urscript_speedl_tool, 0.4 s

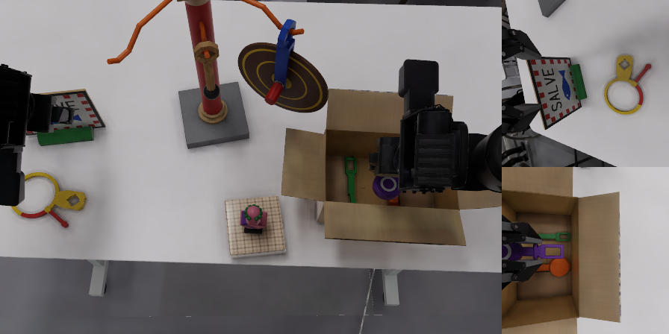R 225 729 326, 2 95 31, 100 0 -7, 24. L -337 682 398, -14 87 48, -98 -18 4, 64. Camera 861, 0 91 40, 100 0 0

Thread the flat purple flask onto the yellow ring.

speedl(in_tool([-0.001, -0.002, 0.000, 0.00, 0.00, 0.00]), a=5) # right
rq_move(255) # right
speedl(in_tool([0.050, -0.005, 0.006, 0.05, 0.07, 0.70]), a=5) # left
rq_move(93) # left
